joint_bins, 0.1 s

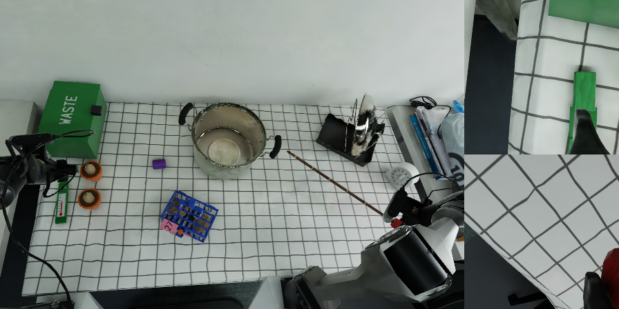R joints -65 93 -64 1 57 -116, 132 -595 135, 6 -15 -99, 75 -64 14, 30. L joints 6 92 -50 -2 29 1, 347 328 88, 38 4 -92, 9 -100 -1, 40. Camera -1 12 864, 44 -19 -88, -10 -98 16

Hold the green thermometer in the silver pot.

128 128 128 128 128 128 0 128 129 128 127 128 130 102
